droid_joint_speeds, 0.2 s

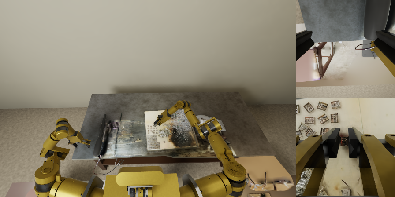R joints -27 73 59 -35 61 81 -68, 588 -115 48, 5 48 -87, 99 -10 0, 13. L joints 34 49 -62 -115 -78 135 -69, 345 482 129, 0 0 -100, -4 -100 0, 91. Camera -122 -19 1255, 65 -2 -76, -3 -100 1

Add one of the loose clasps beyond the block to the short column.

[-0.01, -0.01, 0.00, -0.01, 0.00, 0.00, 0.02, 1.00, 0.00, 0.00, 0.00, 0.00, 0.00, 0.00, 0.00, 0.00]
